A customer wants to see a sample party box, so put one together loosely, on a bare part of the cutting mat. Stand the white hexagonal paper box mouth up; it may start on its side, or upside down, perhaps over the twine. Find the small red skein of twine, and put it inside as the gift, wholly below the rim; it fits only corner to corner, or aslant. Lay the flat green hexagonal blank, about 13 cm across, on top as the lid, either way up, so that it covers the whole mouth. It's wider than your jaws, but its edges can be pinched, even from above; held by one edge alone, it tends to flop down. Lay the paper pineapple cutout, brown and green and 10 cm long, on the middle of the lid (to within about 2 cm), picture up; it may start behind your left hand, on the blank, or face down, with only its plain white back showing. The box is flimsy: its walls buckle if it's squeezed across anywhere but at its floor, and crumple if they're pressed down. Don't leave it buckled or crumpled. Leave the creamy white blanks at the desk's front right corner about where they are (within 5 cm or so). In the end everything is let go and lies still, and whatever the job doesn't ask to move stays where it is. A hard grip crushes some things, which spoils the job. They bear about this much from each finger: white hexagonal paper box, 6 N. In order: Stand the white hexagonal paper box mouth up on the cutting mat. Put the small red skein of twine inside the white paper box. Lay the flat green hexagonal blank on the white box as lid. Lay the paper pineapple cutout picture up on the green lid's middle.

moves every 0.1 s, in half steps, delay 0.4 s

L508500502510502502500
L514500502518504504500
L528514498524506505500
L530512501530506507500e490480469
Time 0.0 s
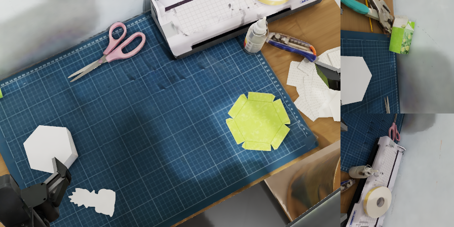C577 R566655315442559557570500572107e624622205 L432687266467558574592504539107e483642148

L527518495516504503500e475484477
L522516495512506503500
L519506502518504504500
L521512499516504503500
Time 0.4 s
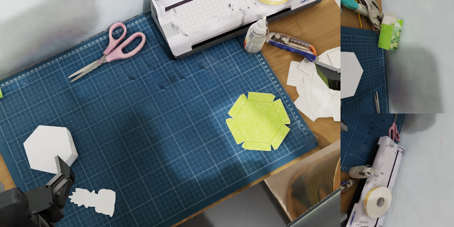C577 R566655315442559557570500572107e624622205 L435685268466540585593502536107e484640145

L518510500514504502500e482500500
L514506502515504505500e476502504
L516506503515504505500
L514508502512504503500
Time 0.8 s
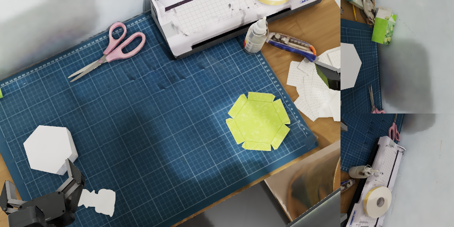C577 R566655315442559557570500572107e624622205 L439686268468529590594501534107e482639143

L508506502506502501500
hold
L503500504e489500499
Le489498499
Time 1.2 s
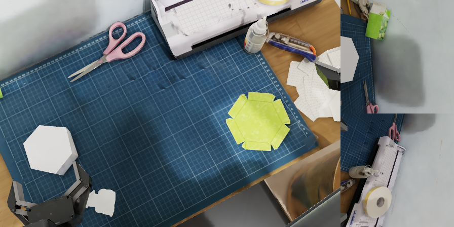C577 R566655315442559557570500572107e624622205 L441687268469518593595500531107e480640144

hold
hold
hold
hold
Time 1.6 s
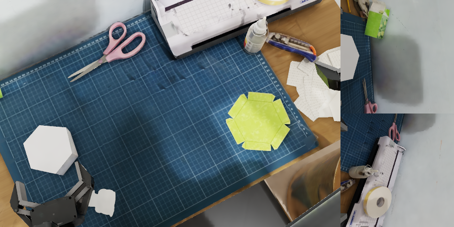C577 R566655315442559557570500572107e624622205 L441687268469517594595500531107e480640145

L497512512
L491524523
L487534536500498500495
L486538542500498500495
L491530538500500500495e472520540
L493522528500500500495e469512527
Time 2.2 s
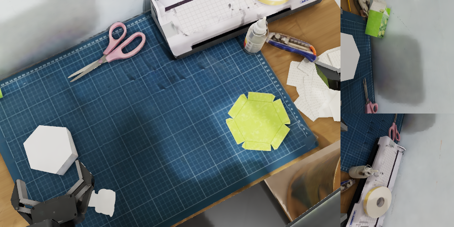C577 R566655315442559557570500572107e624622205 L441689270469517593595500531107e479642147

L496512513499502502495
L500504504500500500495
L500500500500500500495
L500500500500500500495
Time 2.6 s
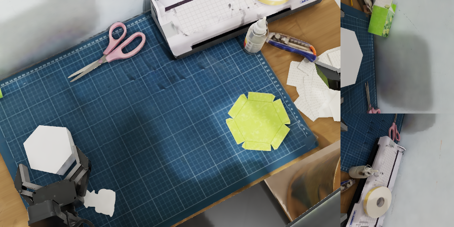C577 R566655315442559557570500572107e624622205 L438696277468518593595500532101e477646154

L500500500500500500495
L500500500500500500495
hold
hold
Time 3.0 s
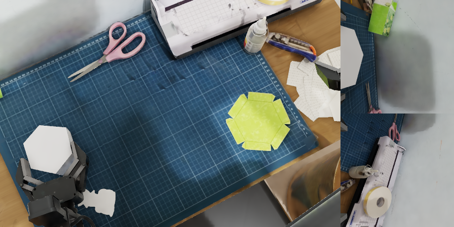C577 R566655315442559557570500572107e624622205 L438696277468518593595500532094e475646155

hold
hold
hold
L500500500500500500495
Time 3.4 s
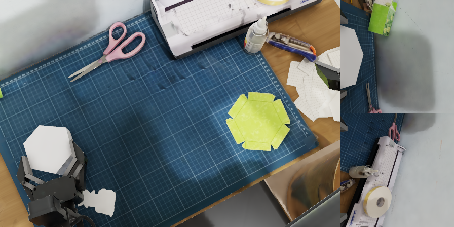C577 R566655315442559557570500572107e624622205 L438696277468518593595500532090e475646155

L500500500500500500495
hold
hold
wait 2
L500500500500500500495
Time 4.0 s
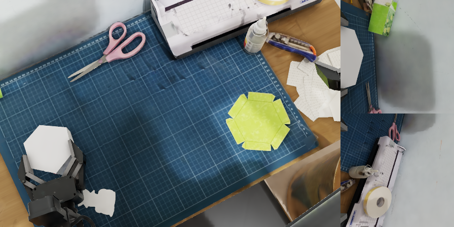C577 R566655315442559557570500572107e624622205 L438696277468518593595500532086e475646155

L500500500500500500495
hold
L500500500500500500509
hold
L500492500
L500484500
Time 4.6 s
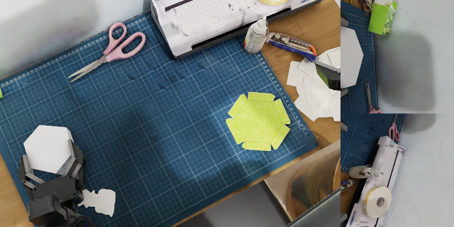C577 R566655315442559557570500572107e624622205 L438696277468518593595500532086e475646155

L501466498
L499452497
L499444497
L499444497e484482473
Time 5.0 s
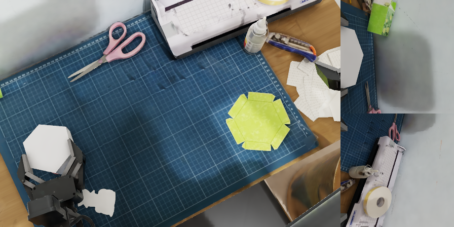C577 R566655315442559557570500572107e624622205 L439695278469517593595500532086e475646154

L500460496e485486480
L501472498
L502490496
L499496497
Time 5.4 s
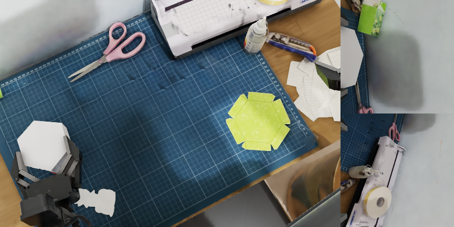C577 R566655315442559557570500572107e624622205 L438685278468518593595500532086e473643150

hold
hold
hold
hold
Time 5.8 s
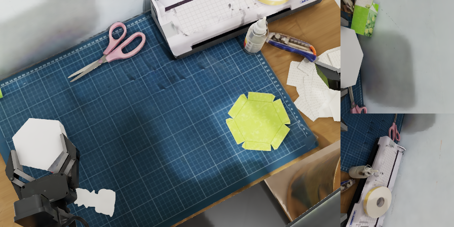C577 R566655315442559557570500572107e624622205 L439681278469517593595500532086e472642148

L506500501498498490500
L513500504498498481500
L523496507499498471500
L530498507498496463500
L533494509497496461500
L532494511496496463500
L531494510498496463500
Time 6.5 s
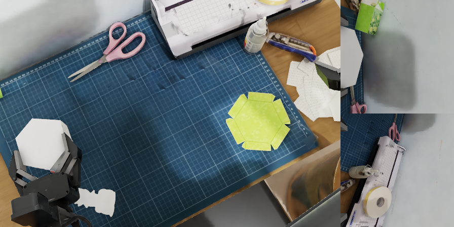C577 R566655315442559557570500572107e624622205 L441682278470523592594489533086e473642148

L531494510498496463500
L531496510496496463500
L530494512497496461500e498504508
L527492513498496462500e493506510
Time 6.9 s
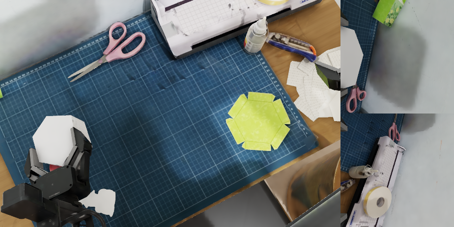C577 R566655315442559557570500572107e624622205 L448682280475534591586464537086e476642148

L530492512498498463500
L530494512498498463500
L527492513498496463500
L525494512495496464500e493508514
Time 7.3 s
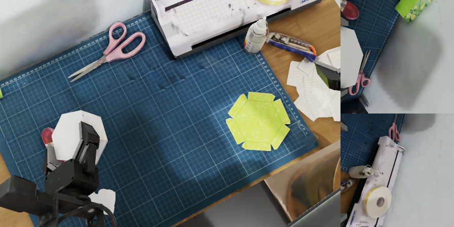C577 R566655315442559557570500572107e624622205 L454682281484543589571442541086e479643149

L527494513496496463500e487506514
L530498512495496464500
L532500511494494466500
L532500513492492465500
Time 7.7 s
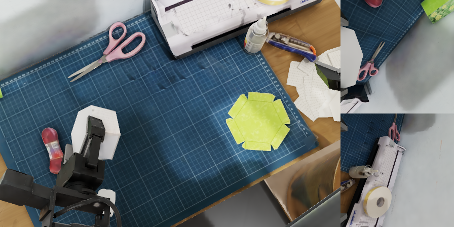C577 R566655315442559557570500572107e624622205 L461682283495549587551427545086e480645152

L529502514492490465500e492508516
L529502514490490464500e482506514
L535506510490492466500
L534504512489490468500
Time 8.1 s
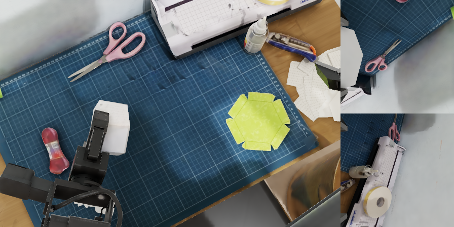C577 R566655315442559557570500572107e624622205 L467682285505554584529419551086e480646155

L534506512487488467500e503508521
L533506514484488468500e493508523
L536510513482490469500
L537506515484488468500
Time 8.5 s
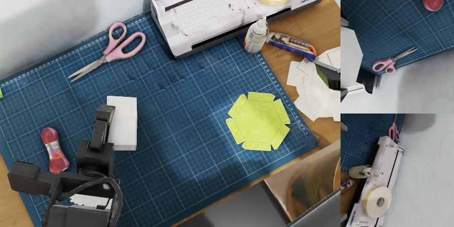C577 R566655315442559557570500572107e624622205 L473683286512559580504419559086e481648159

L535506515483488470500e507510528
L534508512482488469500e495508529
L536508513481488471500
L535508515482486469500
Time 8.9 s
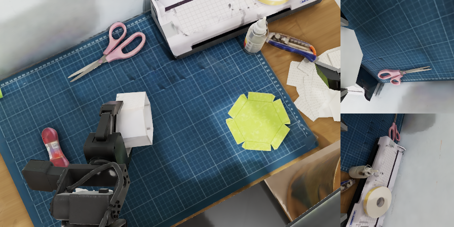C577 R566655315442559557570500572107e624622205 L480686288519565573480429568086e483650163

L537508515482486467500e506508534
L533508514482486469500e493508532
L534508512482490472500
L535506515482488469500
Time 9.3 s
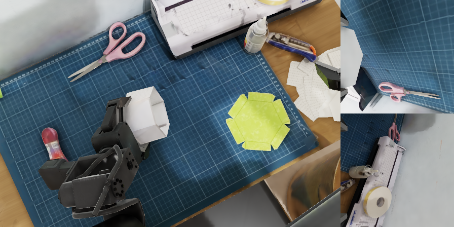C577 R566655315442559557570500572107e624622205 L486688290527570565459447574086e486651169

L533508514482486469500
L531508515482486469500e494504535
L532510513482488469500e479506534
L526512510484490477500
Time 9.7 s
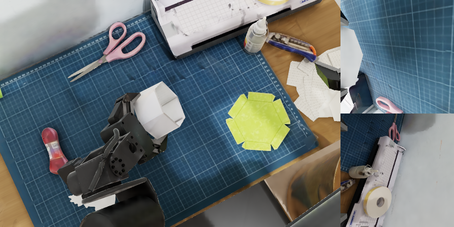C577 R566655315442559557570500572107e624622205 L493691291538572558442469576086e488652176

L521514508485490480500
L510522498492494485500e477502507
L494530493e464502492
L481536484
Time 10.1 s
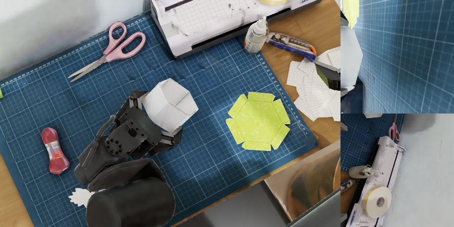C577 R566655315442559557570500572107e624622205 L499693293547571553431492572086e488653182

L484530483
L486520487e464500487
L488522488e454498489
L490518493
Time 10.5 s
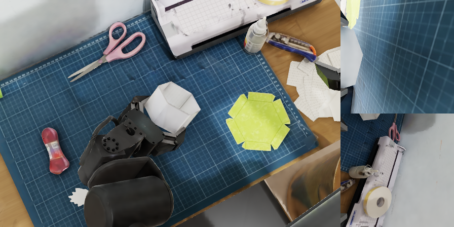C577 R566655315442559557570500572107e624622205 L499698292551569552429500570086e484653182

L492518494
L494514495
L494512495e461496497
L495512496e454496498
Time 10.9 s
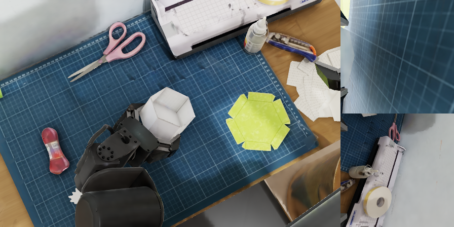C577 R566655315442559557570500572107e624622205 L497703289551569552429500570086e478653179

L493510497
L496510498
L496512498
L498508499e483498503
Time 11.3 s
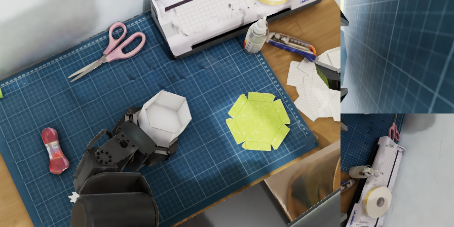C577 R566655315442559557570500572107e624622205 L495705288550569552428500570085e475653178

Le483498503
hold
L501496503
L499496502
